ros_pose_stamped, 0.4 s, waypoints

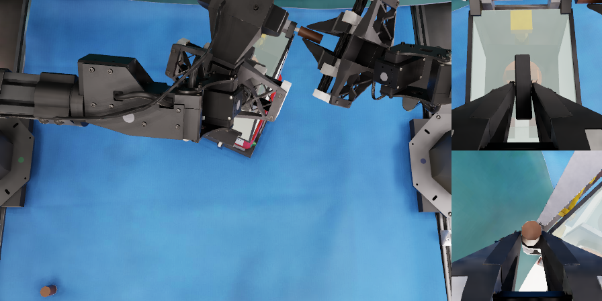R 142 -128 263, 59 53 -61, -81 32 -49, 13. L 89 -25 272, 61 -28 -74, -40 -91 1, 12. Camera -153 3 790, 22 -1 -97, 1 -100 1
right_pose: {position: {x: 0.1417, y: -0.1284, z: 0.2629}, orientation: {x: -0.581, y: 0.683, z: 0.015, w: 0.442}}
right_gripper: {position: 0.0134}
left_pose: {position: {x: 0.0895, y: -0.0249, z: 0.2718}, orientation: {x: 0.913, y: -0.191, z: 0.353, w: 0.080}}
left_gripper: {position: 0.0118}

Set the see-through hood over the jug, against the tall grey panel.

right_pose: {position: {x: 0.1415, y: -0.1284, z: 0.2629}, orientation: {x: -0.582, y: 0.683, z: 0.015, w: 0.442}}
right_gripper: {position: 0.0000}
left_pose: {position: {x: 0.0889, y: -0.0200, z: 0.2706}, orientation: {x: 0.905, y: -0.189, z: 0.370, w: 0.085}}
left_gripper: {position: 0.0000}
